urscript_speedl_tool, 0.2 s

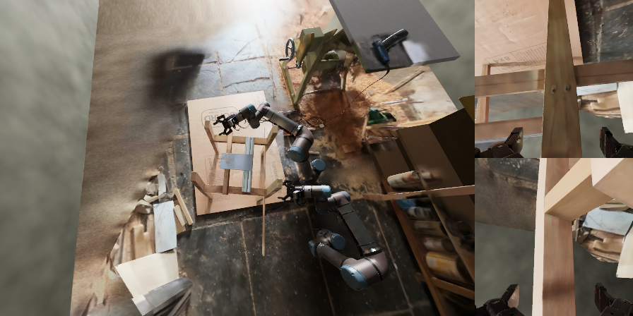R -154 1132 571, -87 29 -41, 44 7 -89, 88. L 282 1196 134, -90 42 6, -11 -11 -99, 88. Camera 1651, 0 95 30, 100 0 0

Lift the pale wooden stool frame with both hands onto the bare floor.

speedl(in_tool([-0.012, -0.001, 0.034, 0.00, 0.00, 0.00]), a=5) # right
rq_move(0) # right
speedl(in_tool([-0.016, 0.000, 0.035, 0.00, 0.00, 0.00]), a=5) # left
rq_move(0) # left
